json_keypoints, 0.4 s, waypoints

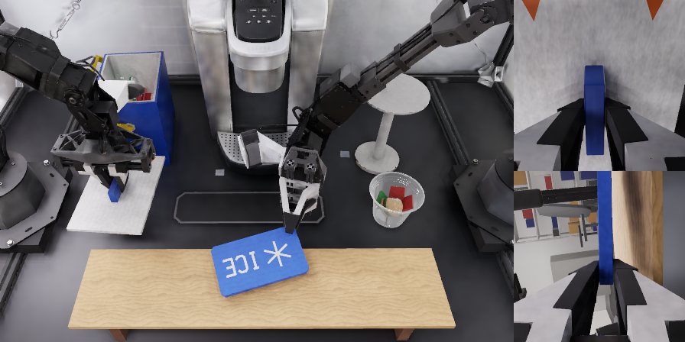R -114 -49 124, -94 27 -21, 20 -6 -98, 9. L -18 244 109, 0 -1 -100, -8 -100 1, 12. Camera -497 0 668, 68 1 -74, 0 -100 -1
{"right": {"points": [-1.2, -81.3, 149.1, -117.0, -48.3, 137.9, -111.1, -50.1, 109.5]}, "left": {"points": [-17.5, 244.6, 228.5, -19.1, 228.1, 108.6, -16.6, 259.8, 108.4]}}

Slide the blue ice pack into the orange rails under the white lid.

{"right": {"points": [-32.2, -182.3, 206.8, -134.1, -118.2, 207.9, -134.1, -120.9, 188.0]}, "left": {"points": [-55.8, 176.9, 297.0, -65.2, 156.3, 178.7, -51.4, 170.6, 176.8]}}
